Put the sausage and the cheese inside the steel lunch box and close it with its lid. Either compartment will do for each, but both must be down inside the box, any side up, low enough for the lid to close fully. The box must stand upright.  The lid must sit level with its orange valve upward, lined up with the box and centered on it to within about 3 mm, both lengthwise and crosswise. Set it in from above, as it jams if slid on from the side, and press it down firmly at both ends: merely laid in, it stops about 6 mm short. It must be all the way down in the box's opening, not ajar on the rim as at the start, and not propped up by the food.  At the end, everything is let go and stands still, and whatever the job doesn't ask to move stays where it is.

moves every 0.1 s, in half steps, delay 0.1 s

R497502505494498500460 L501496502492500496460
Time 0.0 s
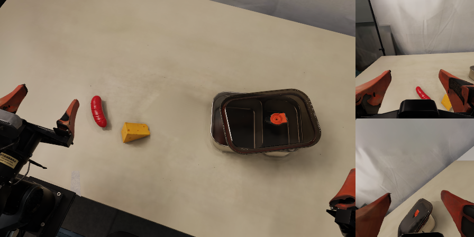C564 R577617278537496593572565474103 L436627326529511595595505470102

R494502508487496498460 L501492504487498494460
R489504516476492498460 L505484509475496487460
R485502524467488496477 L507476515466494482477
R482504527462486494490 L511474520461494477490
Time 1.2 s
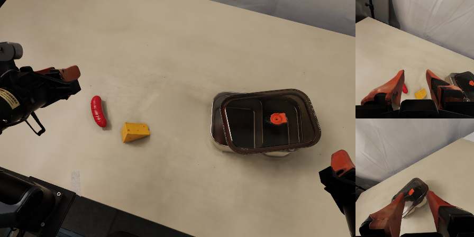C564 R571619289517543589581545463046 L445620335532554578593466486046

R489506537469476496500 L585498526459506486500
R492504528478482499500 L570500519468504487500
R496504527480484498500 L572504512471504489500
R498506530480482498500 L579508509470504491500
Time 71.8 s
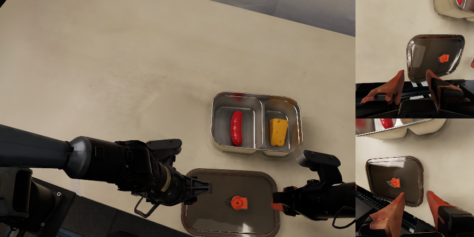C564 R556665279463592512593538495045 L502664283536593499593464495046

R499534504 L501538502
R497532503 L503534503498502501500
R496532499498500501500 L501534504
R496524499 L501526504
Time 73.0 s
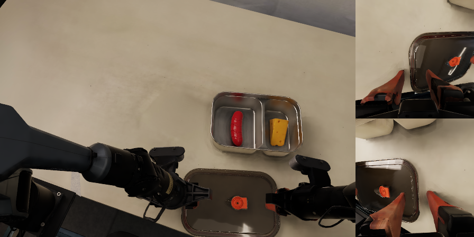C564 R556675281464592514593537493045 L504675282537593497593463492046

R494504496 L497510503
R496504495 L497508503
R497504497 L497508503
R497504497 L497508503
R496504495 L497508503
R497504497 L497508503
R497504497 L497508503
R496504495 L499508503
R497504497 L499506503
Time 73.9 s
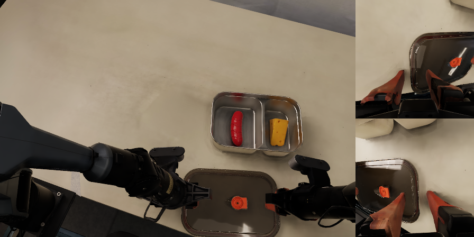C564 R556675281464592513593537493045 L503675282536593497593464493046

R497504497
R497504497
R497504497
R496504495
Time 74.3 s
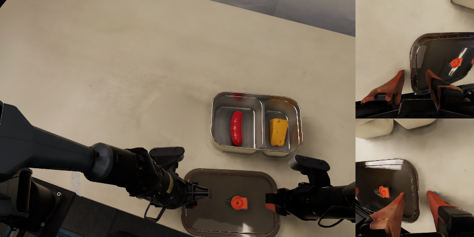C564 R556675281464592513593537493045 L503675282536593497593464493046

R497504497
R497502499
R497502497
R497502497
R497502499
R497502497
R497502497
R497502497
R497502499
R491502499 L504502499
R487502498 L508502499
R485502499 L515502499
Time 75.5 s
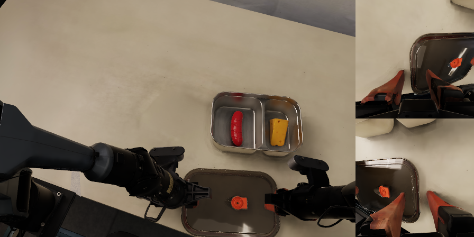C564 R555675280464592513593537494045 L504675283536593497593464493046

R485502499 L516502499
R485502499 L516502497
R482502498 L513502496
R482502498 L513502496
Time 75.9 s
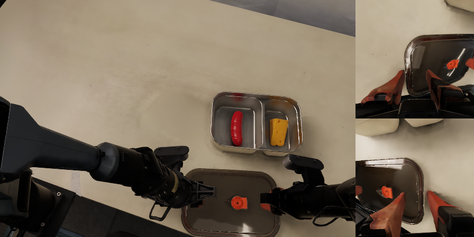C564 R553675281464592512593537495045 L507675283537593497593463494046

R482504496 L511502494
R484504495 L511502494
R479502494 L515502495
R474502492497502503500 L521502493
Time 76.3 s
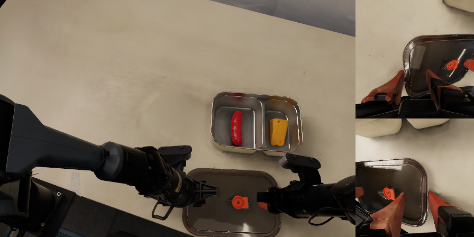C564 R552675282466593514593535495045 L508675283536593497593464494046

R469502489496502506500 L525502494
R500500500500500500500 L500500500500500500500
R500500500 L500500500
R503500497
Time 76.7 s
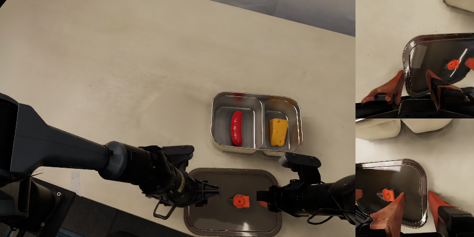C564 R553676283468594515594533495045 L508675283534594497594466494046

R503500497 L501498497
R503500495
hold
hold
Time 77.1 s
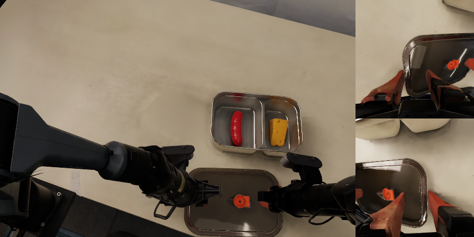C564 R553676282467593515594534495045 L508675283535594497594465494046

hold
hold
hold
hold
hold
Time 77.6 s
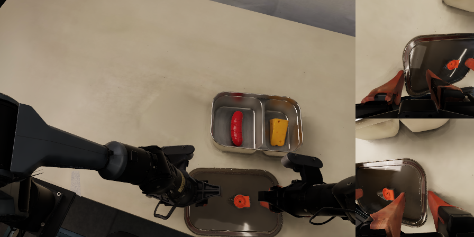C564 R553676282467593515594534494045 L508675283535594497593465494046

hold
R494498496 L504500499
R489498493497498503500 L508498499
R485498492496498506500 L515498499
R482496491496498506500 L518498498502498499500
R479496488494498506500 L525496498
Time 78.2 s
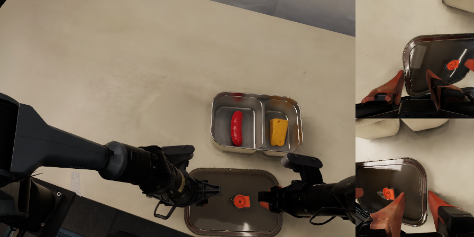C564 R553676282466593514594535494045 L508675283535594497594465495046

R475496487494496508500 L529496499
R475494487494496508500 L529496499
R475496487494498508500 L527494497503502495500
R475496487494498508500 L527494497502500493500
